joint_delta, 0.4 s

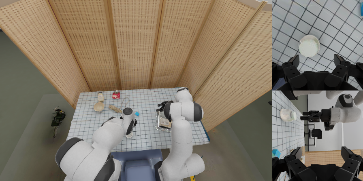R joints 11 39 -36 -111 72 55 68, 470 -179 223, -25 97 1, 0 0 100, 85. L joints -7 -15 -24 -164 -17 150 -98, 310 74 129, 0 -4 -100, 60 -80 3, 76. Camera -69 43 1153, 63 -2 -78, -1 -100 1

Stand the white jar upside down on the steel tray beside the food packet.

R501498499499497501500499 L510464506480526477517499
